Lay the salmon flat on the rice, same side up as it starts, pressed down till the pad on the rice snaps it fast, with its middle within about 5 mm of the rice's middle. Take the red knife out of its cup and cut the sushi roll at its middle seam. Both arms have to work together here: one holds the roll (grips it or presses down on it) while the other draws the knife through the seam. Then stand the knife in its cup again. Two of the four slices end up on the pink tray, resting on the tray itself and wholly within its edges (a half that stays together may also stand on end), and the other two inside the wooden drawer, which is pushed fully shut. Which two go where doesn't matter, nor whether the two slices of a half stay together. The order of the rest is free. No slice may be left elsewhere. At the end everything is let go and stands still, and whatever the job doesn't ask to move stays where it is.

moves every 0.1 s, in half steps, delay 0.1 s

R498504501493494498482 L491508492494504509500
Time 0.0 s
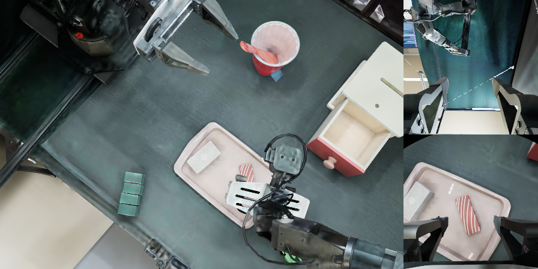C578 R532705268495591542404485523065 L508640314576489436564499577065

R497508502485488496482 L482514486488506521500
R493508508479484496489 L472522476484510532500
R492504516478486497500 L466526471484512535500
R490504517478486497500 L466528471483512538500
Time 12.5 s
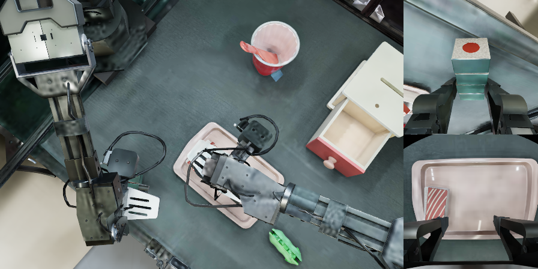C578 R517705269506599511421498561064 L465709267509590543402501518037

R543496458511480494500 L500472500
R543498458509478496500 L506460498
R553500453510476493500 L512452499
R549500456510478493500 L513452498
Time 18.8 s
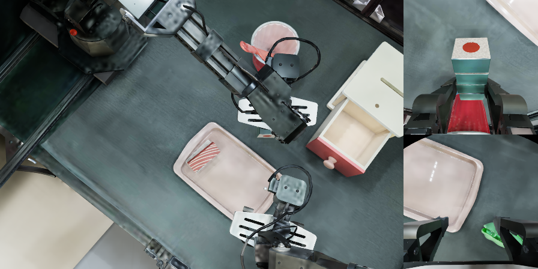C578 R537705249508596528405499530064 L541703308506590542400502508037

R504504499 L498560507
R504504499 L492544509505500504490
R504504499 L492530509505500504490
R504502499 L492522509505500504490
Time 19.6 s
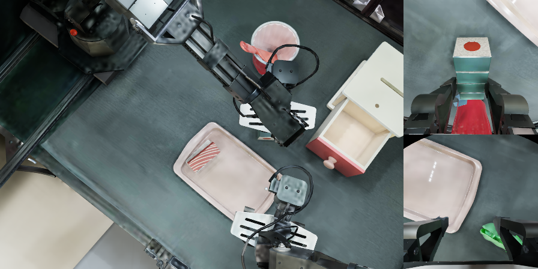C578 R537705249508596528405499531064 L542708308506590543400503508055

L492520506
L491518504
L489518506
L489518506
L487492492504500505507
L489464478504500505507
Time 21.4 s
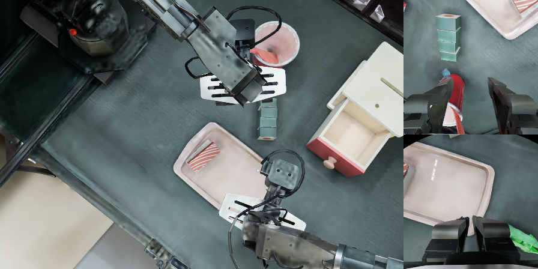C578 R529701256506598521408497539000 L523685313520596519402521499051

R451492559486518505500 L452484516480496487500
R448494561486518505500 L449484518478496487500
R457498550489514506500 L458492514483498490500
R458500551489514506500 L459490516480496487500
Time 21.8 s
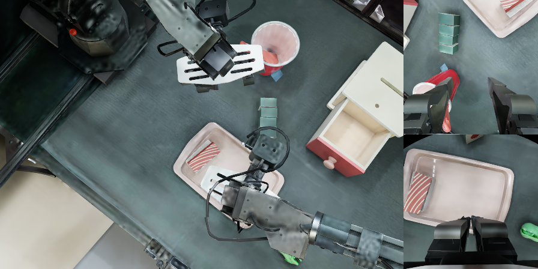C578 R521699265505599514413498548000 L516678316530595507405530494051

R450500557489514506500 L453488520475494484500
R448502561489516506500 L454484522472492479500
R451502561489516506500 L460486523470490480500
R455502556489514506500 L471492524471490484489
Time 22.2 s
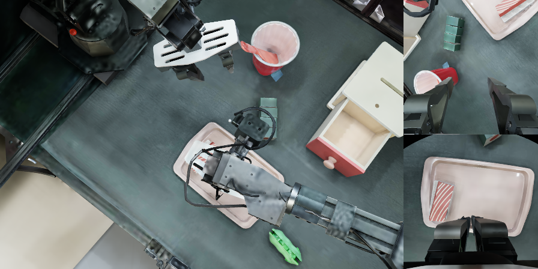C578 R512699274503600507417498556000 L508673320543590492411542483051

R458502551489512506500 L480496527470490487489
R465502544492512506500 L492502529474494495494
R470502540492510506500 L497504530474498499500
R478510531495508504500 L507508530476498501500
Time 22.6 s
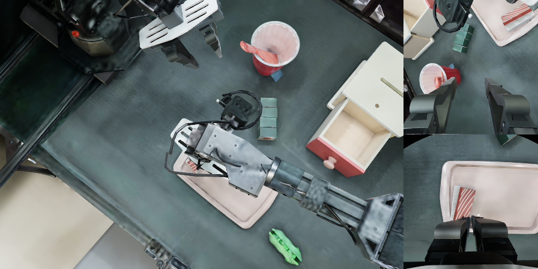C578 R505700280501600502421499561000 L505668326551583477415545473041

R487516522 L514512529474496499500
R494514515 L523514528476494498500
R497506512 L528514527476492495500
R498500511 L530516527477492492500
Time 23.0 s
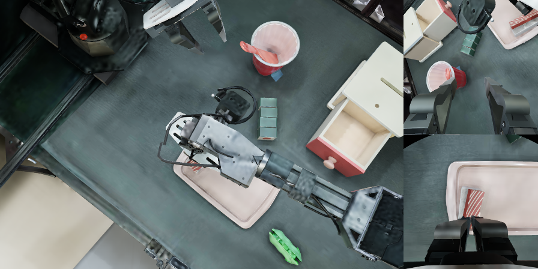C578 R504702282501600501422500562000 L508667332557575467418547467041

R500500510 L531516524480492490500
R500500510 L523518518484492495500
R500500510 L518520514488494497500
R500500510 L517522512490494497500
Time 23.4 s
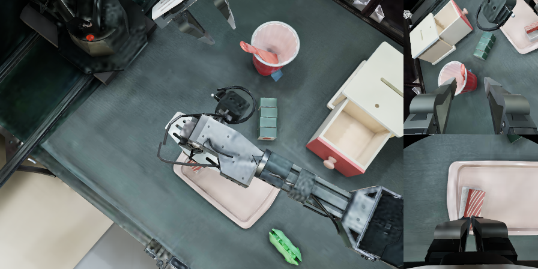C578 R504702282501600501422500562000 L512666336565566462424552461041

R500498510 L516522515493494498500
R502500509 L515522514493494498500
R500498510 L512524509494496502500
R502498509 L512526509494494502500
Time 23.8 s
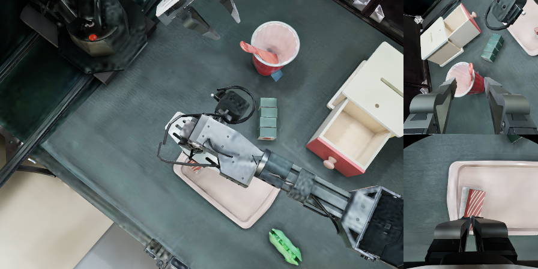C578 R504702282501600501422500562000 L514665338570560461429556459041

R502500509 L513526510494494502500
R500498510 L512526513496494501500
R502498509 L508524511495496504500
R502500509 L505524506496496505500
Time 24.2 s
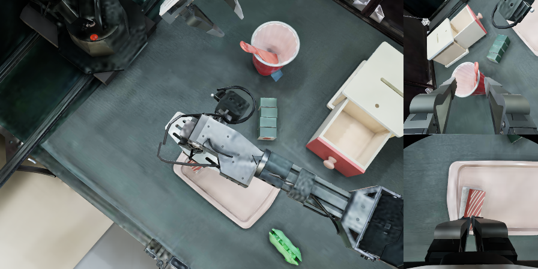C578 R504702282501600501422500562000 L516665340573556462432559457041

R500498510 L502528503497496510500
R502498509 L500528500497498510500
R502500509 L500528500497498510500
R500498510 L502528499497498510500
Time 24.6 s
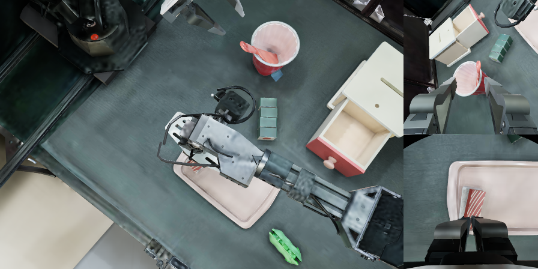C578 R504702282501600501422500562000 L516665340574556462432559456041

R502498509 L502528499497498510500
R502500509 L502528499497498510500
R500498510 L500528500497500510500
R502498509 L500528500497500510500
R502500509 L499528498497500510500
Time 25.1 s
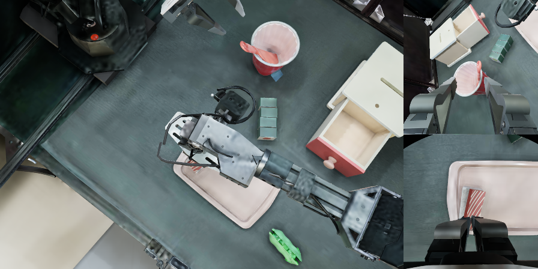C578 R504702282501600501422500562000 L516665340574556461432559457041

R500498510 L500528500497498510500
R502498509 L500528500497498510500
R502500509 L501526502497498510500
R500498510 L503528500497498510500
R501510512 L514540495497496510500
R501524512 L526554488499496508500
R503528510 L533562480499498508500
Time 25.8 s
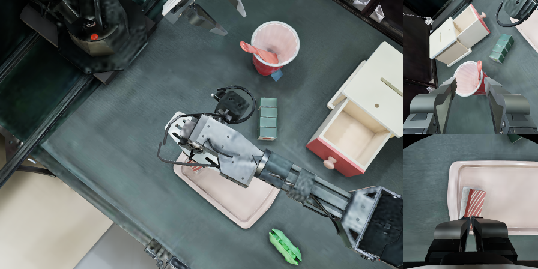C578 R503703282500600501422499562000 L518667340574555463433560455041

R506530511 L530564477496498508500
R504526509 L528560481496496508500
R506524511 L522556483497496510500
R504518509 L512550489497496510500
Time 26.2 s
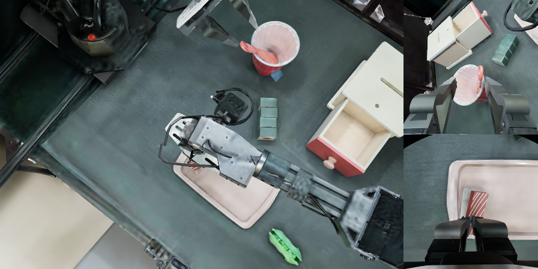C578 R503706283500600502422499562000 L524672337575554462434560455041

R506520508 L507546490497498510500
R508522507 L507544492497498510500
R506522508 L507544490498498511500
R505518506 L501542492498498511500
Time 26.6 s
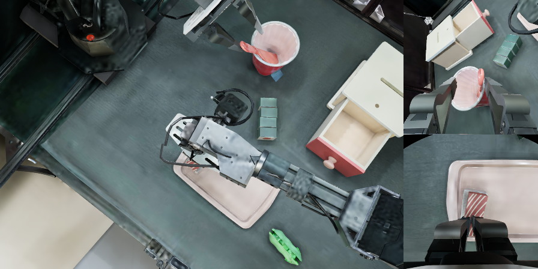C578 R503708283499600502422499562000 L527675336576554463435560454041

R505514506 L501540492500498510500
R506514505 L504538492499500508500
R505512506 L503542490500500510500
R505510506 L501540492498498511500
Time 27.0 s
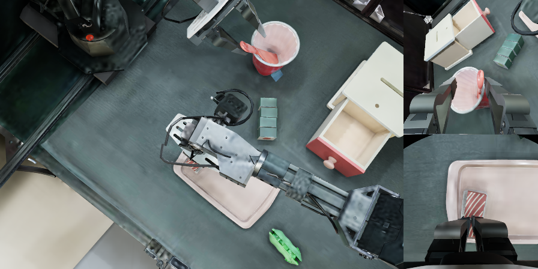C578 R503709283500600502422499562000 L528677335576554463435560453041

R505510506 L500534493500498510500
R505510506 L496530495500500510500
R505510506 L496528495502500509500
R505510506 L496528495499500508500
